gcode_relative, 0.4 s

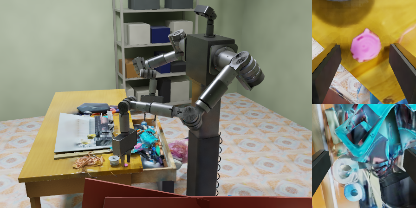R 305 -204 23, 17 18 -97, 95 -28 11, 61. L 599 288 21, 0 0 -100, -76 -65 0, 40. Camera 935 1682 855, -32 -88 -34, -94 34 0

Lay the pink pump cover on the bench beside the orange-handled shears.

T2 G91 G1 X-1.4 Y-0.7 Z-2.9 A0.0 B0.1 C0.0 S40.1
